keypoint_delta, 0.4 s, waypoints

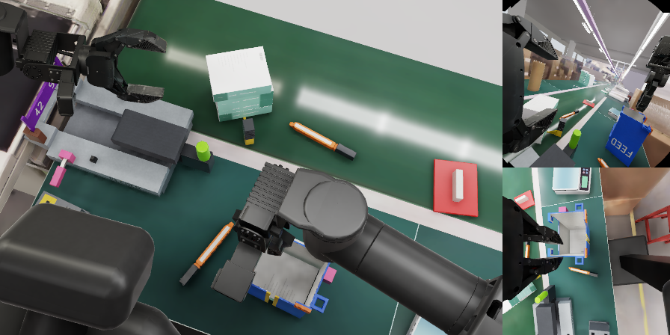R 14 935 202, 1 100 0, -90 1 44, 31. L -144 915 516, 99 15 -7, -17 93 -34, 108. Camera 1200, 0 94 34, 100 0 0

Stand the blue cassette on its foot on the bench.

R491521503496499500504499496 L437508452484494448474477375
